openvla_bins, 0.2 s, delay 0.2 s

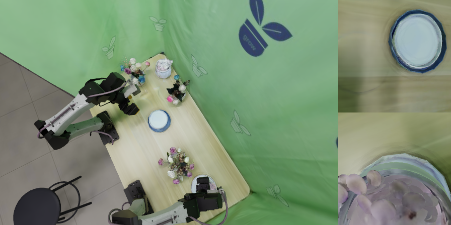R 198 396 856, 48 14 86, 14 96 -23, 89. L -185 -48 885, 53 22 82, 51 69 -51, 93. Camera 1035, 0 -24 -97

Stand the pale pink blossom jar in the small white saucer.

128 128 128 128 128 128 161 128 128 128 128 128 128 255
